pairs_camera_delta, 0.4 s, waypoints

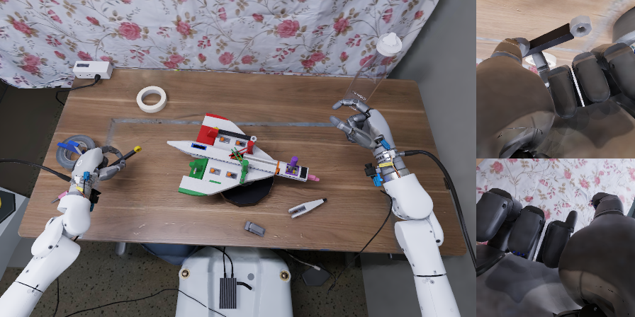R 247 -115 724, -95 -29 14, -33 81 -49, 27, tips -39 -149 232, -35 -183 234, -13 -144 135, 8 -147 132, 28 -154 129. L -383 1 937, 36 2 93, -62 -74 25, 7, tips -54 157 221, -55 172 222, -25 147 126, -5 154 128, 13 161 121. Camera 947, 1 -43 -90

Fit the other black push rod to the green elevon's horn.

R: position x=-116 y=+27 z=-48 rotation rx=+16.2 ry=+9.5 rz=-21.9 grip=+3 thumb thumb_x=+0 thumb_y=+0 thumb_z=+0 index index_x=+0 index_y=+0 index_z=+0 ring ring_x=+0 ring_y=+0 ring_z=+0 | L: position x=+97 y=-37 z=-62 rotation rx=+12.5 ry=+10.6 rz=+0.0 grip=-7 thumb thumb_x=+0 thumb_y=+0 thumb_z=+0 index index_x=+0 index_y=+0 index_z=+0
